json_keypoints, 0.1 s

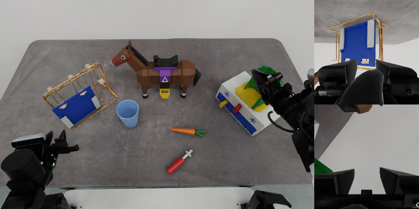R 333 -283 291, 95 27 -17, -2 59 80, 46. L 228 328 140, 91 11 -40, -12 99 0, 35. Camera -5 8 695, 52 -1 -85, -1 -100 0
{"right": {"points": [219.0, -314.4, 311.5, 333.5, -302.2, 264.3, 332.1, -262.9, 317.3]}, "left": {"points": [118.9, 314.9, 188.1, 224.7, 355.0, 139.5, 231.2, 300.6, 139.6]}}

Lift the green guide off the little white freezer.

{"right": {"points": [198.0, -381.2, 299.3, 314.6, -353.5, 270.8, 309.4, -334.0, 322.5]}, "left": {"points": [118.9, 314.8, 187.9, 224.7, 354.4, 139.4, 231.1, 300.9, 139.6]}}
